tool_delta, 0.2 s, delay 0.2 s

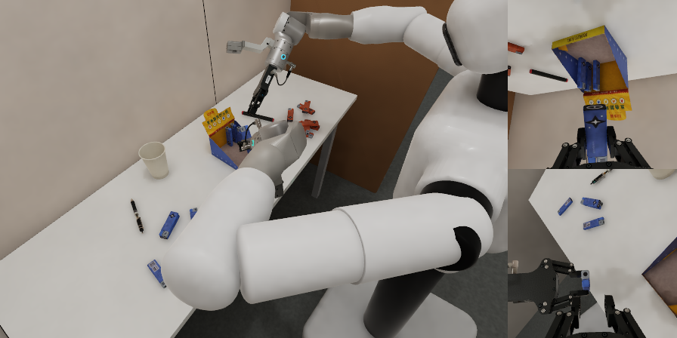R -11 503 691, -42 65 -63, -22 61 76, 29. L -21 561 621, -24 62 74, -92 8 -37, 25. Camera 750, -1 74 67, 100 1 0

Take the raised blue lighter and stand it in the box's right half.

R500495499502498499501 L492493500501500500475
